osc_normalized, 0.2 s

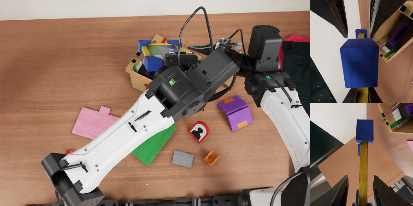R 390 -80 291, 42 87 -25, -62 7 -78, 33. L 345 -24 330, 78 11 -62, -63 8 -77, 12. Camera 24 31 896, 36 -1 -93, -4 -100 0

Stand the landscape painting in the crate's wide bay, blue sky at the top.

[0.014, 0.032, -0.010, 0.002, 0.005, -0.005, 0.30, 0.000, 0.000, 0.000, 0.000, 0.000, 0.000, 1.00]
